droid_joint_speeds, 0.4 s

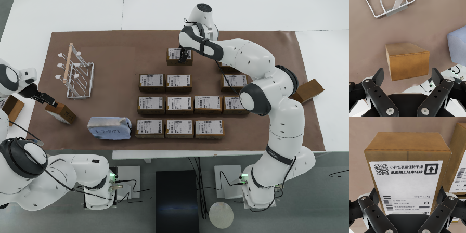R joints 18 35 10 -79 11 122 114, 641 -11 101, 0 30 -95, -100 1 1, 85. L joints -5 -26 36 -137 3 105 50, 316 626 169, -10 -25 -96, -35 -90 27, 88. Camera -140 10 1135, 37 1 -93, -1 -100 -1

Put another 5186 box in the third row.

[0.01, 0.07, -0.01, -0.01, -0.01, 0.07, 0.01, 0.49, -0.01, 0.05, 0.03, -0.07, -0.01, 0.11, 0.03, 0.00]
